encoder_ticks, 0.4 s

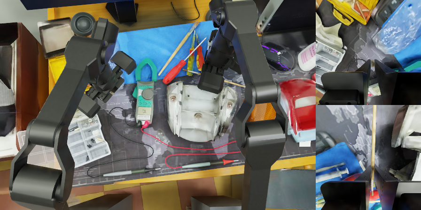R joints 5 140 129 -86 -6 112, 440 -157 46, -14 9 -99, -94 30 16, 4. L joints -12 119 97 -68 1 -63, 387 125 55, -1 -1 -100, 78 -63 0, 6. Camera 152 1 752, 27 -1 -96, -3 -100 0
2102,3639,3513,1065,1979,3323,4,1913,3401,3149,1273,2055,1334,6

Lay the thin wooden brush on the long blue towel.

2103,3601,3513,1063,1988,3295,0,1913,3401,3149,1273,2055,1334,1
